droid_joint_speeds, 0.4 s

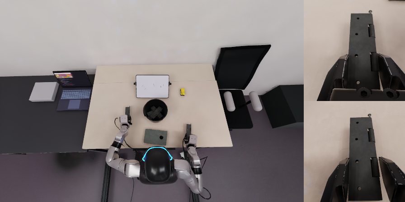R joints 27 -29 -20 -46 50 45 -14, 206 -259 41, 83 -13 -54, -16 -99 -1, 37. L joints -25 56 -21 -4 -68 27 23, 371 218 43, 84 -1 -54, -1 -100 1, 37. Camera 48 17 1081, 40 0 -92, -4 -100 -1

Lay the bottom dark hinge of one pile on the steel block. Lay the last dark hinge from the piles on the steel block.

[0.23, -0.17, 0.10, -0.08, -0.19, -0.21, 0.44, 0.77, 0.24, 0.34, -0.02, -0.12, 0.12, -0.18, -0.74, 0.78]
